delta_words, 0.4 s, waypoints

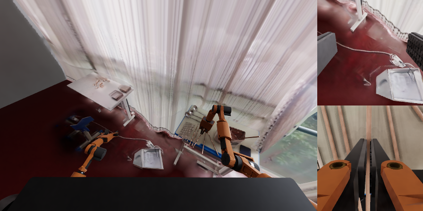R 371 826 499, 5 100 7, 77 0 -64, 3. L -398 812 499, -1 67 75, 100 0 2, 72. Base. Camera 883, 0 70 71, 100 1 0

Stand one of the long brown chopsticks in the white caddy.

R right 22 up 132 near 3 tipaway 20 ccw 4 tipright 15 close 3 L right 0 tipaway 0 B500500500
